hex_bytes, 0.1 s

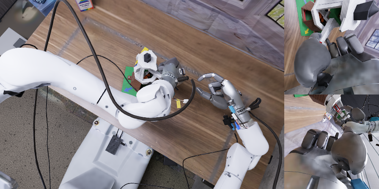R 210 640 188, -95 19 26, -26 2 -97, 24, tips -36 -149 236, -34 -181 237, -13 -152 139, 9 -147 136, 26 -157 126. L 86 704 234, -35 89 29, 62 -2 78, 21, tips -34 143 236, -34 172 236, -12 143 142, 9 141 144, 23 151 131. Camera 956, 0 97 23, 100 0 0

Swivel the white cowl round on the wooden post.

800800800800800800B6F8008008008008008008008008008008008008008008008018067FB800800800D71800800800800800800800800800800800800800800800
